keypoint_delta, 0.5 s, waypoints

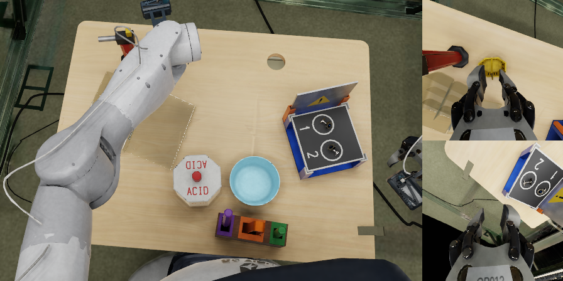R 396 859 200, -23 97 -6, -59 -10 80, 36. L -103 966 531, -12 89 45, 97 0 25, 27. Camera 1030, 0 96 29, 100 0 0

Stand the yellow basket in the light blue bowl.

R500500500503501496497500504 L499504503473501493525501506
